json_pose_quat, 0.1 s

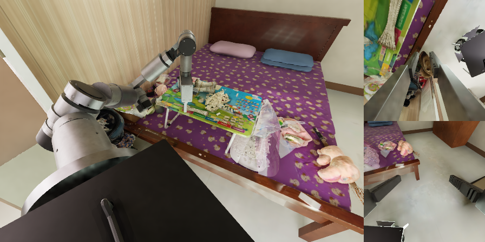R 406 -391 92, 81 2 -59, 4 -100 1, 92. L 484 500 104, 0 0 -100, -55 -83 0, 21. Base. Head 52 44. Camera 119 43 580, 43 58 -69, 80 -60 0
{"right": {"position": [0.406, -0.391, 0.092], "rotation": [0.003, -0.891, -0.020, -0.453], "gripper": 0.092}, "left": {"position": [0.484, 0.500, 0.104], "rotation": [0.001, -0.957, 0.290, 0.000], "gripper": 0.021}, "base": [0.000, 0.000, 0.000], "head": [0.907, 0.768]}

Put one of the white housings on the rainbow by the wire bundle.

{"right": {"rotation": [0.002, -0.891, -0.021, -0.453]}, "left": {"gripper": 0.020}, "base": [0.009, 0.004, -0.019], "head": [0.906, 0.768]}
